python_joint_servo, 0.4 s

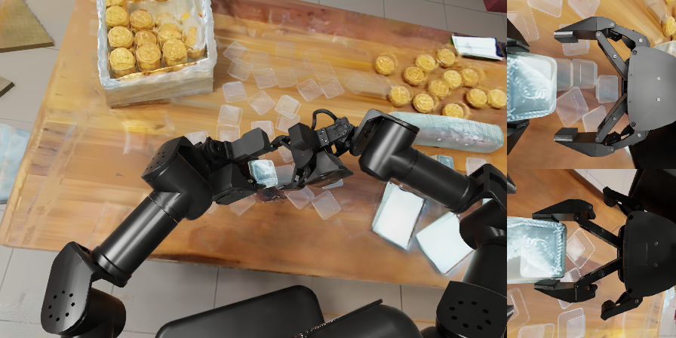R joints -44 -62 52 -111 -39 37 51, 450 -159 123, 12 70 -71, 98 -17 0, 98. L joints -64 18 -72 -88 32 43 -52, 457 -125 119, -12 -70 -71, -99 17 0, 66. Camera 204 145 990, 28 -28 -92, -39 -91 16
right.servo_j([-0.768, -1.084, 0.899, -1.941, -0.677, 0.639, 0.882])
right.gripper.move(0.098)
left.servo_j([-1.125, 0.320, -1.249, -1.531, 0.552, 0.747, -0.915])
left.gripper.move(0.066)

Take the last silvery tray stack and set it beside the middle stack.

right.servo_j([-0.766, -1.068, 0.908, -1.935, -0.669, 0.639, 0.872])
right.gripper.move(0.058)
left.gripper.move(0.025)
